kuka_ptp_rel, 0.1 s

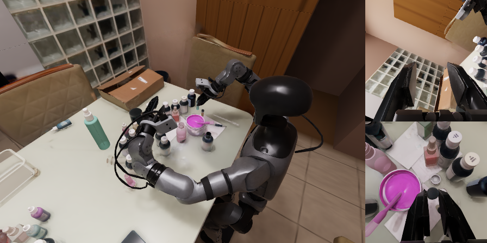R joints -76 -63 21 0 101 89 -15, 333 -119 125, 49 40 -78, 63 -78 0, 14. L joints -75 65 -48 40 -47 -60 -45, 358 113 267, 34 -92 20, -27 -30 -91, 42. Camera 22 442 654, 41 -57 -72, -81 -59 0

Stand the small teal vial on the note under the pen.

R: PTP_REL {A1 4.71, A2 -2.06, A3 -2.97, A4 -3.66, A5 -2.58, A6 -1.12, A7 4.24}
R: GRIP(0.0)
L: GRIP(42.0)
